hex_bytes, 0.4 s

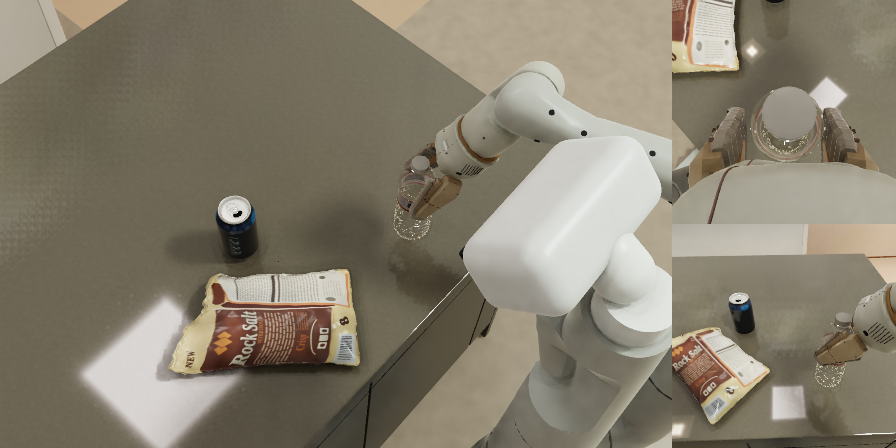R 133 1176 779, -57 82 -3, -5 0 100, 78. Camera 1305, 0 86 52, 100 0 0

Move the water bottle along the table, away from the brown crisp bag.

8818037458007FB802B36
